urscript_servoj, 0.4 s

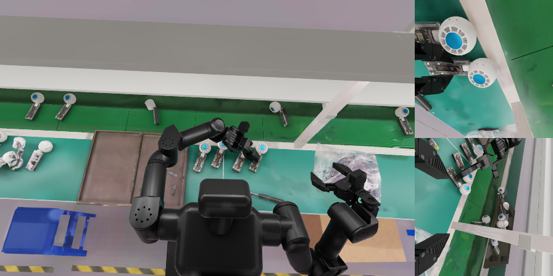R joints 26 -21 -75 -153 0 73 97, 265 -445 270, 73 34 -59, 40 -91 -2, 108. L joints -75 4 -94 -59 145 51 29, 366 -210 43, -24 -54 -81, -33 -74 59, 24. Camera -33 44 1276, 39 0 -92, 3 -100 1
servoj([0.4588, -0.3622, -1.3079, -2.6661, 0.0063, 1.2745, 1.6849]) # right
rq_move(0) # right
servoj([-1.3084, 0.0714, -1.6466, -1.0378, 2.5390, 0.8921, 0.5088]) # left
rq_move(198) # left

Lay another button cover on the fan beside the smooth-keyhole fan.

servoj([-1.3397, 0.1190, -1.6235, -1.1528, 2.6282, 0.8461, 0.6403]) # left
rq_move(180) # left
